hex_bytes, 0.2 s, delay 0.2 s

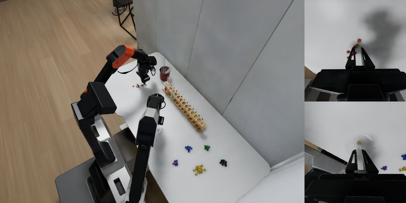R 8 962 492, 0 100 0, 98 0 -22, 14. L -70 991 863, -1 100 0, 59 1 -80, 16. Camera 1025, 0 82 57, 100 1 0

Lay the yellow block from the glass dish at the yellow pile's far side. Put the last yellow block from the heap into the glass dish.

80D8088C58007FF7F9CE480E80185B8007F9800D28
